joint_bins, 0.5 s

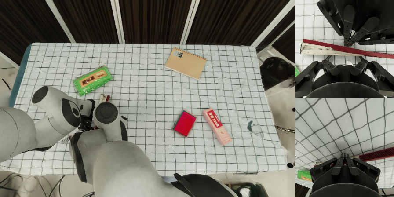R joints 48 34 -3 -118 31 167 87, 467 191 29, 14 26 -96, -90 43 -1, 1. L joints 10 23 -7 -137 -34 154 80, 480 244 11, -1 -29 -96, -100 0 1, 85. Camera 278 -23 834, 37 1 -93, 4 -100 1

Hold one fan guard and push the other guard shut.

130 129 127 130 127 127 130 0 128 128 128 128 128 128 128 255
